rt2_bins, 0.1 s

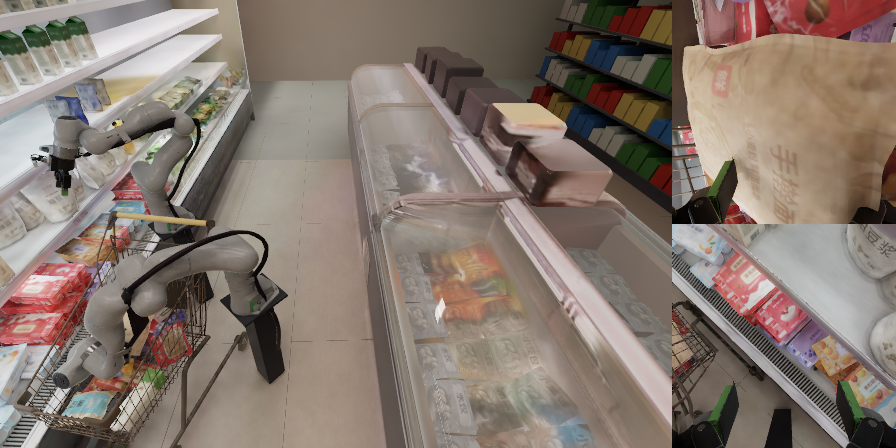R 355 -451 596, 48 -1 -88, 0 -100 1, 87. L 458 70 82, -62 -55 -55, 40 38 -83, 88. Camera 408 1348 1426, -57 -54 -62, -69 72 0

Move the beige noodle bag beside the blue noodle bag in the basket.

0 128 128 128 128 128 128 1 128 128 128 128 128 128 0
